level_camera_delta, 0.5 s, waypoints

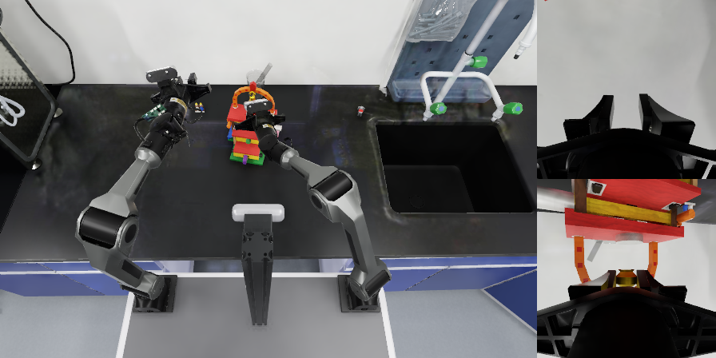R -30 845 748, -24 32 92, -97 -1 -25, 25. L -217 659 695, 3 23 97, -97 25 -3, 30. Camera 1038, 2 87 50, 100 -2 0

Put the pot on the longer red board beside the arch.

R482522507497493498475 L500500500
